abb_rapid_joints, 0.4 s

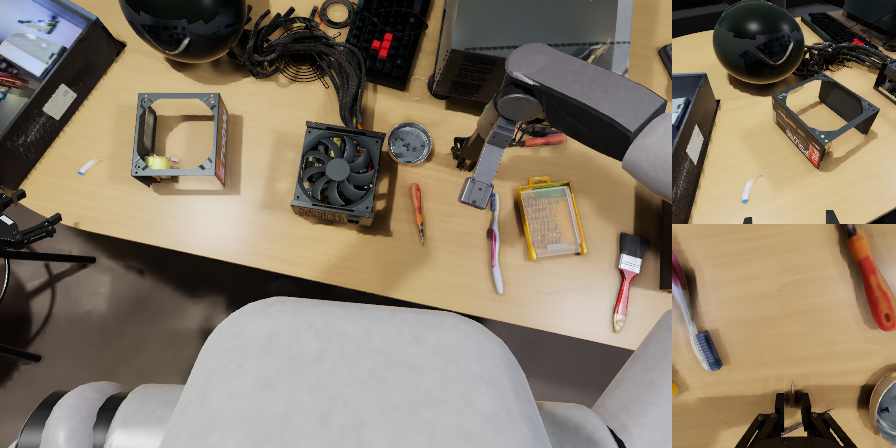R joints 86 42 -117 -82 -9 -30 59, 410 -215 17, -8 2 -100, 32 95 0, 14. L joints 63 45 -57 -91 -39 4 -65, 254 524 141, 70 -41 -59, -49 -87 2, 70. Camera 120 25 834, 19 1 -98, 5 -100 0
T_ROB_R: MoveAbsJ [85.9,42.0,-117.1,-82.1,-9.4,-30.0,59.4], vmax, fine, tool0;
T_ROB_R: g_MoveTo 14.3;
T_ROB_L: MoveAbsJ [62.7,45.3,-57.2,-90.7,-38.8,3.9,-65.4], vmax, fine, tool0;
T_ROB_L: g_MoveTo 70.4;

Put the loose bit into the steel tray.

T_ROB_R: MoveAbsJ [85.2,41.6,-117.2,-81.4,-10.0,-29.9,58.6], vmax, fine, tool0;
T_ROB_R: g_MoveTo 13.5;
